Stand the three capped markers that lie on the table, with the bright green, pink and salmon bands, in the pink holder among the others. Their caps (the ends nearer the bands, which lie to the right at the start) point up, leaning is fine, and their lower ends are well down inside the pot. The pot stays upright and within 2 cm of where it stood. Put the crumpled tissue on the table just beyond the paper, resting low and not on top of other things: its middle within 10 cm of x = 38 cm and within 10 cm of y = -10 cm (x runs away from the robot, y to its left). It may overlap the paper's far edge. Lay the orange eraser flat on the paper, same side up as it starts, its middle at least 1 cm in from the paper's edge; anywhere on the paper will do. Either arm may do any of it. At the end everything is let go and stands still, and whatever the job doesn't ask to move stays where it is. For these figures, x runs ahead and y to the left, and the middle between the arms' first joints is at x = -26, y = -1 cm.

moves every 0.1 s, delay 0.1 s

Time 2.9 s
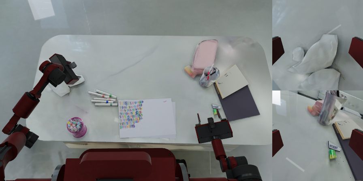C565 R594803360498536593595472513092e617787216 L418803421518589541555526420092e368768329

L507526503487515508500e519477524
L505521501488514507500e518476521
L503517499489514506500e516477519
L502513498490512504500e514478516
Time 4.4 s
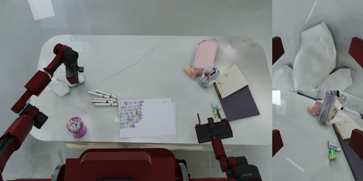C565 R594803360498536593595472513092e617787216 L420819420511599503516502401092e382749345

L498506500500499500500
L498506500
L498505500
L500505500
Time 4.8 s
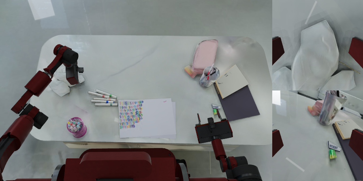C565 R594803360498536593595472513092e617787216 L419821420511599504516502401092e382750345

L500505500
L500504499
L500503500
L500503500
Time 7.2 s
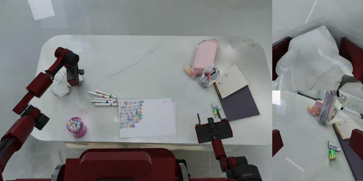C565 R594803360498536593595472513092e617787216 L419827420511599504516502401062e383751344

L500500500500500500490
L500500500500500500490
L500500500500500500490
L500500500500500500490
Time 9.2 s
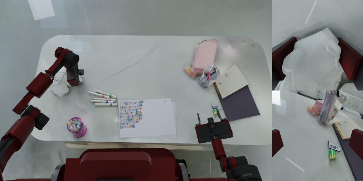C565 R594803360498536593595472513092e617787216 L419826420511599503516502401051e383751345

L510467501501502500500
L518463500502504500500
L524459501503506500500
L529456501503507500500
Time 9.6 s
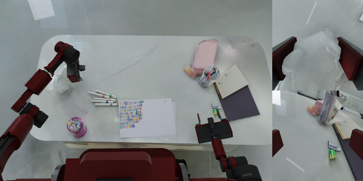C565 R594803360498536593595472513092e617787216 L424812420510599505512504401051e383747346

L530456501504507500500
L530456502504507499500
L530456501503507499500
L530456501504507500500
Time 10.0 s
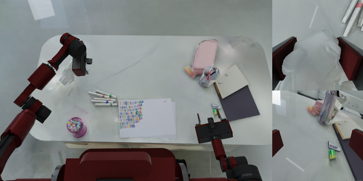C565 R594803360498536593595472513092e617787216 L437793421512599509502509400051e388740350

L524465501503505500500
L518473501502504500500
L509486501
L502497500
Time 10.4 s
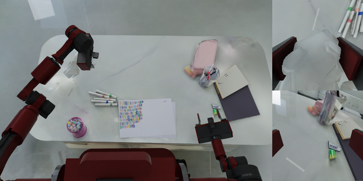C565 R594803360498536593595472513092e617787216 L446779421513598512494513401051e394733353

hold
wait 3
L507501501501503500500e503499500
L528504504504511499500e511497500
L553507507509520498500e521495500
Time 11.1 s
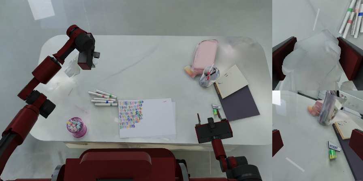C565 R594803360498536593595472513092e617787216 L449779422513598513489515402051e396732353

L572508507513528497500e528494500
L583507504515533498500e534491499
L587504501517533499500e537489497
L584501498518532498500e535490496
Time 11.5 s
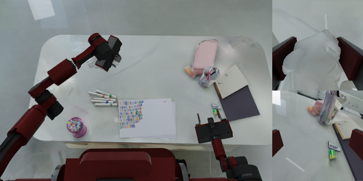C565 R594803360498536593595472513092e617787216 L481783425524594525449534421051e408729353

L574499495517529499500e531491495
L556498494513522500500e525492495
L533498496508513500500e515495497
L513498498503504499500e505498499
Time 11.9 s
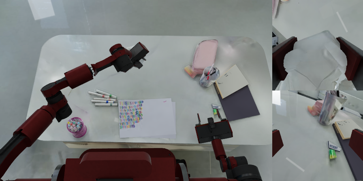C565 R594803360498536593595472513092e617787216 L509782423537587533425549455050e420725351

L502500500
hold
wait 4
L503513493499500501500e504507497
L509544475495501502500e510527490
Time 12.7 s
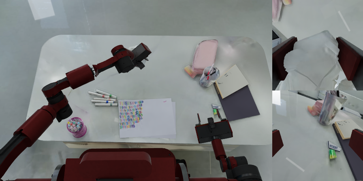C565 R594803360498536593595472513092e617787216 L511783423538586534425550457050e421727350

L515576454492501503500e515547480
L519587440491501503500e517555472
L519575440492501502500e516549471
L513548457494501501500e510532479
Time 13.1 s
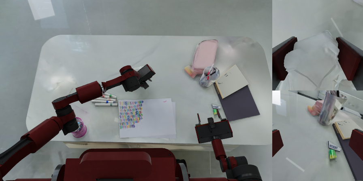C565 R594803360498536593595472513092e617787216 L517813403534591524422542453050e426743343

L505519482e504512491
L501503497
L500500500
hold
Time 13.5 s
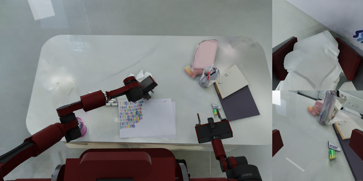C565 R594803360498536593595472513092e617787216 L520822395534592520422539452050e429750338

hold
hold
hold
hold
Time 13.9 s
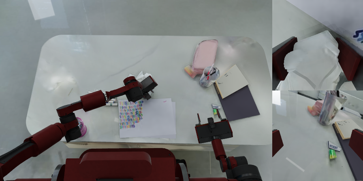C565 R594803360498536593595472513092e617787216 L520822395534592520422539452050e429750338

L500500500500500500540
L500500500500500500540
L500500500500500500519
hold
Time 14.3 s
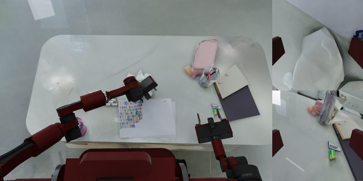C565 R594803360498536593595472513092e617787216 L520822395534592520422539452091e429750338

hold
hold
hold
L495487497
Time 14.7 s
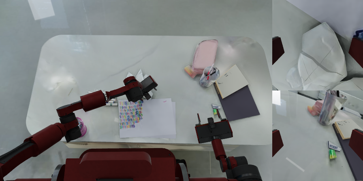C565 R594803360498536593595472513092e617787216 L520822395534592520422539452092e428750338

L490473494
L477467496500500500460e477513502
L465464499500499500460e472517500
L469472500500499500460
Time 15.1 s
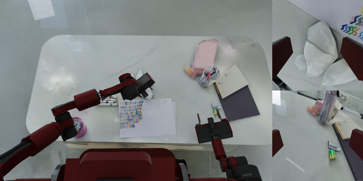C565 R594803360498536593595472513092e617787216 L513809393534592520421540453062e422752340

L475480500500500500471
L486490500500500500491e495508496
L496499501e504508494
hold
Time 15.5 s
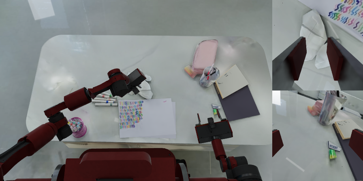C565 R594803360498536593595472513092e617787216 L504802394534592521422540452028e414756340

hold
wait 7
L490504504497494502500e501500500
L463516512491480508500e503500499
L437528514484467513500e505501497
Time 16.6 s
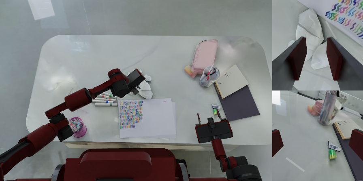C565 R594803360498536593595472513092e617787216 L500805395529594519425535444027e415756339

L426532505481461515500e505502497
L433528493482465515500e505502497
L457517491488478511500e504501498
L485506495496492504500e502500499
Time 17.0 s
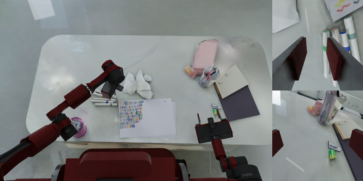C565 R594803360498536593595472513092e617787216 L471816395502600502461503408027e417757338

L498501499
hold
hold
hold
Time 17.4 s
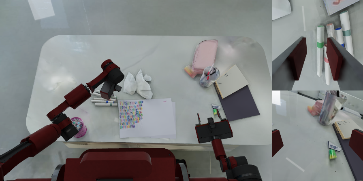C565 R594803360498536593595472513092e617787216 L470817395501600500464500407027e418757338

L500502500
L500504500
L500504500
L500503500
L500503500
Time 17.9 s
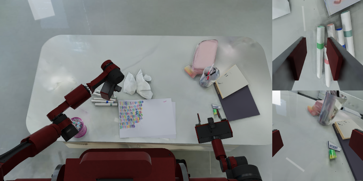C565 R594803360498536593595472513092e617787216 L470818395501600500464500407027e418757337

L500503500
L500503500
L500503501
L499503501499499500500
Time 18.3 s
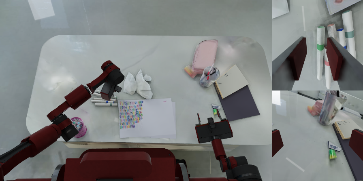C565 R594803360498536593595472513092e617787216 L470820395501600500465500406027e418757337

L499503500
L500503500
L500503500
L500503500
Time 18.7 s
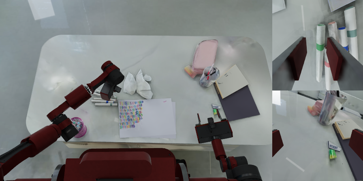C565 R594803360498536593595472513092e617787216 L469821395500600499465500406027e418757337

L500502500
hold
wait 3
L500506501
L501512501501500501500
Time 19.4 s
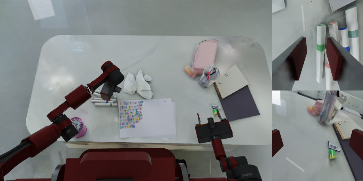C565 R594803360498536593595472513092e617787216 L469822395500600499465500406027e418758337

L502513500
L503512499
L506506499
L510502498
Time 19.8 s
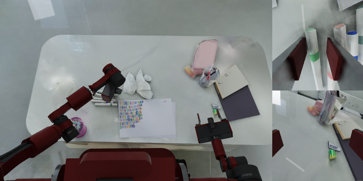C565 R594803360498536593595472513092e617787216 L470827395500600500465500406027e419758336

L511500498
L511500498
L507500499500500500473
L503500500500500499473
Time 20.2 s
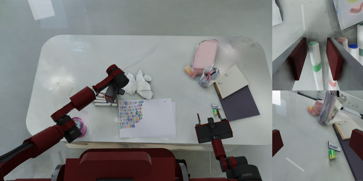C565 R594803360498536593595472513092e617787216 L474828395499600500465500406020e422757336

L500500500500500500489
L499500500500500500489
L500500500500500500489
L499486498499500498490
L498471497499500496490
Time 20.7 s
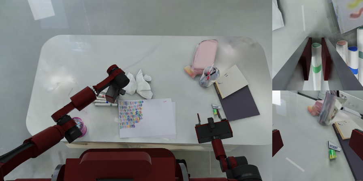C565 R594803360498536593595472513092e617787216 L475826394501600500465500406012e421757336

L492468493497499490490
L487468488495498483490
L484469486495498482490
L484470486494499483490
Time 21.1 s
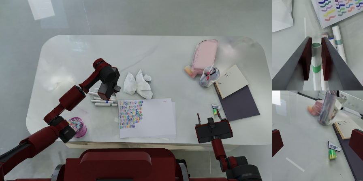C565 R594803360498536593595472513092e617787216 L472812390519598495467502406012e412762335

L484471485494499482490
L484471485495498482490
L483472484495498482490
L482473482494498482490
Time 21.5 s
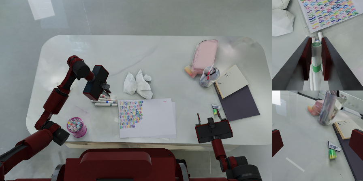C565 R594803360498536593595472513092e617787216 L465798384546588488469503405012e401770331

L480476481494499482490
L479477480495499482490
L477478479494498482490
L476479478494498482490
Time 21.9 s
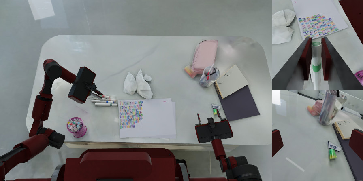C565 R594803360498536593595472513092e617787216 L457787375569571483472504404012e394777324

L477479478495498482490
L477479478494499483490
L476479478494499483490
L476479479495498482490
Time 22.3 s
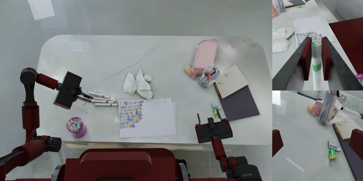C565 R594803360498536593595472513092e617787216 L447777366585548480475503403012e389783315

L477479478494498482490
L476479478494498482490
L476479479495499482490
L476479478495499482490
